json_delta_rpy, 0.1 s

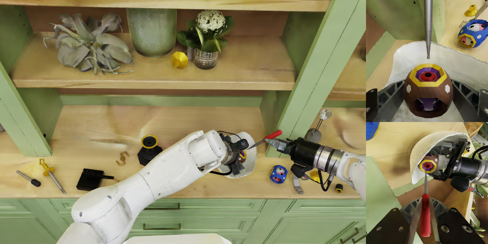R 563 -320 161, 62 72 -29, -50 66 57, 16. L 568 -226 47, 43 -49 -75, -90 -33 -30, 66. Camera 2 2 909, 65 -4 -76, -3 -100 2

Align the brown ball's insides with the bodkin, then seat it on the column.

{"right": {"position": {"x": -2.9, "y": -3.1, "z": 9.7}, "grip": 0.00}, "left": {"position": {"x": -1.0, "y": 2.4, "z": 10.9}, "grip": 0.69}}
